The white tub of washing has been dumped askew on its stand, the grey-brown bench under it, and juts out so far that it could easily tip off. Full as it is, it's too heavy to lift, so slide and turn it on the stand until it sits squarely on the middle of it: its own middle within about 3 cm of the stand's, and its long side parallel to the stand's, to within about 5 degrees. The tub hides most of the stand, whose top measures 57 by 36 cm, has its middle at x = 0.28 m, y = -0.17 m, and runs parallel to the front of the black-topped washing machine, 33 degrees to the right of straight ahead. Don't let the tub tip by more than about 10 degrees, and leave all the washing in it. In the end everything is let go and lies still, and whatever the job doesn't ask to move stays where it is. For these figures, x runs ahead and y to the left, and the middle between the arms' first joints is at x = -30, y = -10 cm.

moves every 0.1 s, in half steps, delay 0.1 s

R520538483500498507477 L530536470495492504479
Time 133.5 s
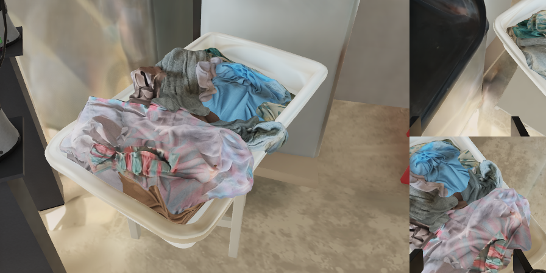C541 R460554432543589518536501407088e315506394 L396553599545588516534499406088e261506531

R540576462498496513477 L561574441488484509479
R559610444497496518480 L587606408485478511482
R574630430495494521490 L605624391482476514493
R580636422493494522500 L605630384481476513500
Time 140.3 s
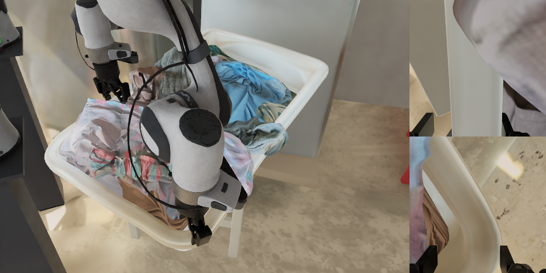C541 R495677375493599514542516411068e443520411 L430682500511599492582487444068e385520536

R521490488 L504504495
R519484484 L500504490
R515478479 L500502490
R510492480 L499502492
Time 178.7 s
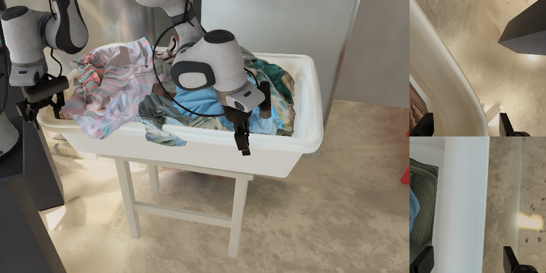C541 R535676446527596500489503401072e442529443 L379680475499600493433494426068e376514521

R493396492 L492436511506498502500
R486372495 L491408516508498503500
R480364497498502506500 L492394521510498500500
R476364499498502506500 L490392530512500501500
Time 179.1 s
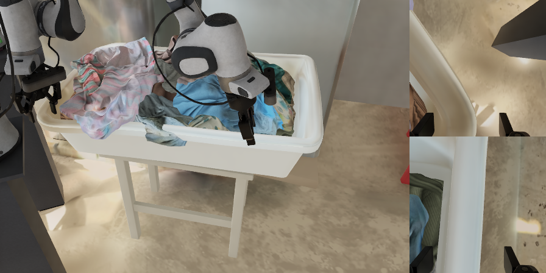C541 R538663445530595500489504401073e438522442 L379669472498599490434491425068e372507528

R471406499500504507500 L490432535513500502500
R471448499500506507500 L488470533513500502500
R474484495500508507500 L485502527512498504500
R478504493498508506500 L483518513510498507500
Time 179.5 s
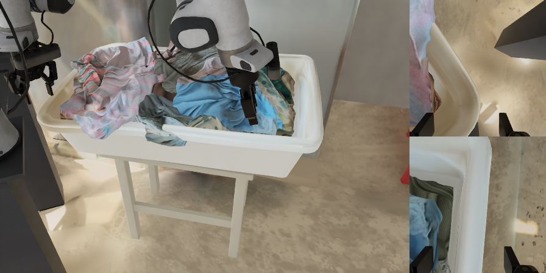C541 R537648446530596501491504400073e431512442 L380655474501600492433494426068e364496538

R484508495498508506500 L485524504508498509500
R487504498498508503500 L489524502507498508500
R493500500498506503500 L492522497505498506500
L495520494502498507500
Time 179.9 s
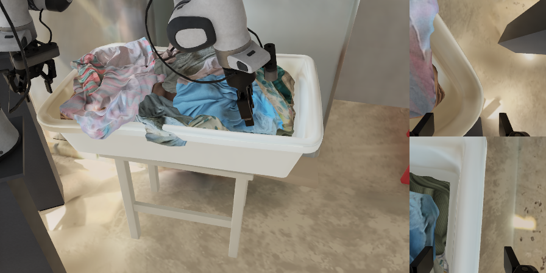C541 R535648445528596500489503401073e430511442 L378655476500600495433496425068e363495538

L497518490
L501512488
R504500498 L503508492
R504502498 L504502495
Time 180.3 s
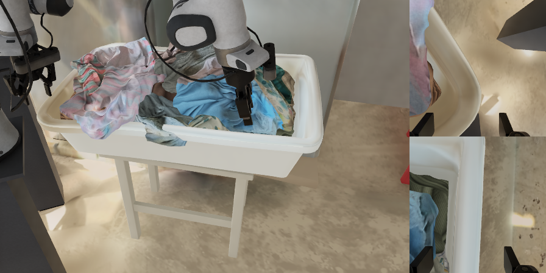C541 R534648445527596499487502401073e430511444 L377658476497600496434495425068e365497537

R504502501
R503502502 L502496501
R503502502 L500494503
R503502502 L500496503
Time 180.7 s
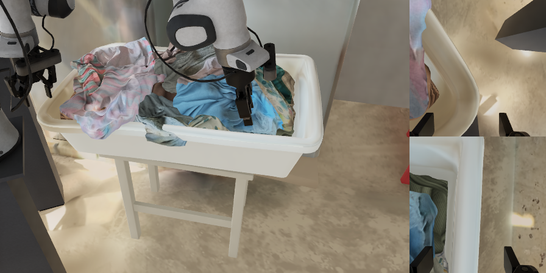C541 R534648445527596499487502401073e430511444 L378658475497600495434494425068e367498537

R503502502 L501496506
R503502502 L501496506
R503502502 L501496506
R503502502 L501496506
R503502502 L501496506
R503502502 L501496506
L501496506
L499496504
L499498504
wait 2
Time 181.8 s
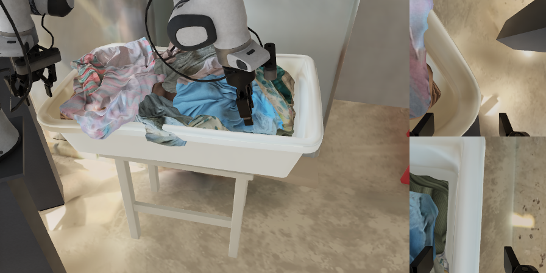C541 R535648445527596499488502401073e430511444 L378658475497600495434495425068e366497538

hold
hold
hold
hold
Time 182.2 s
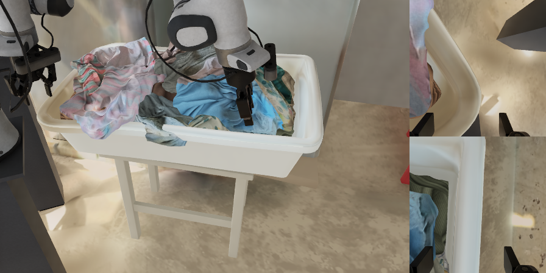C541 R535648445527596499487502401073e430511444 L378657476497600496434495425068e366497538

hold
hold
hold
hold
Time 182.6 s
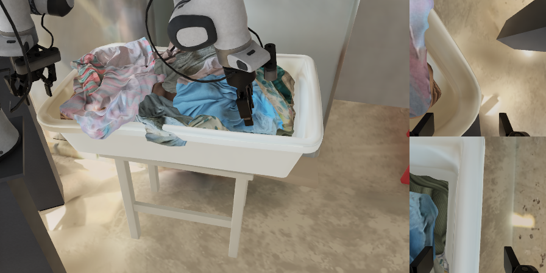C541 R535648445527596499487502401073e430511444 L378657476497600496434495425068e366497538

hold
hold
hold
hold
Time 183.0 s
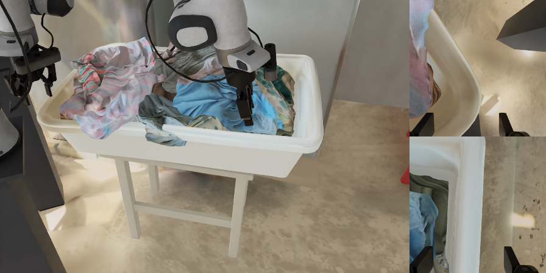C541 R535648445527596499487502401073e430511444 L378657476497600496434495425068e366497538

done
